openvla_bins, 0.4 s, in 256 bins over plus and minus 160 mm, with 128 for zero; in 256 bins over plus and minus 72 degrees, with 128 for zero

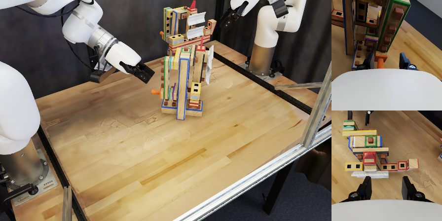R 198 -292 907, -50 61 61, 17 -63 76, 48. L -60 -121 966, 80 59 11, -17 40 -90, 49. Camera 700, 0 -77 -64

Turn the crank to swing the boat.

133 121 128 128 128 128 141 117 146 152 105 123 134 128
